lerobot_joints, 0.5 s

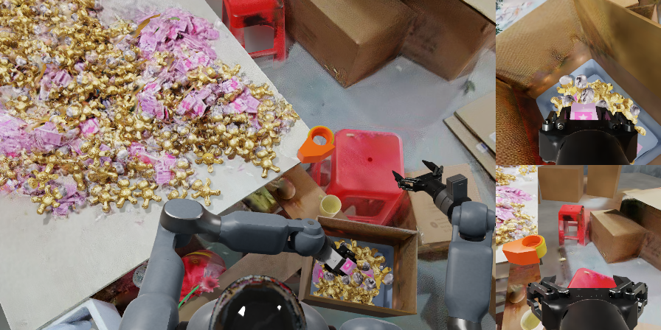R joints -67 40 49 90 26 -36 -41, 537 -468 395, 75 28 -60, 35 -94 0, 103. L joints 3 -89 71 -85 -9 26 36, 237 -305 235, -15 -57 -81, -72 62 -30, 47. Camera 35 4 1595, 38 2 -92, 3 -100 -2
{"right_j1.pos": -66.7, "right_j2.pos": 40.1, "right_j3.pos": 48.5, "right_j4.pos": 90.3, "right_j5.pos": 26.5, "right_j6.pos": -35.6, "right_j7.pos": -40.9, "right_grip.pos": 100, "left_j1.pos": 2.6, "left_j2.pos": -88.9, "left_j3.pos": 71.1, "left_j4.pos": -84.7, "left_j5.pos": -9.3, "left_j6.pos": 25.5, "left_j7.pos": 35.7, "left_grip.pos": 45}

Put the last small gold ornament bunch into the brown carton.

{"right_j1.pos": -66.7, "right_j2.pos": 40.1, "right_j3.pos": 48.5, "right_j4.pos": 90.3, "right_j5.pos": 26.5, "right_j6.pos": -35.6, "right_j7.pos": -40.9, "right_grip.pos": 100, "left_j1.pos": 2.6, "left_j2.pos": -89.1, "left_j3.pos": 71.0, "left_j4.pos": -84.4, "left_j5.pos": -9.2, "left_j6.pos": 25.9, "left_j7.pos": 36.4, "left_grip.pos": 80}
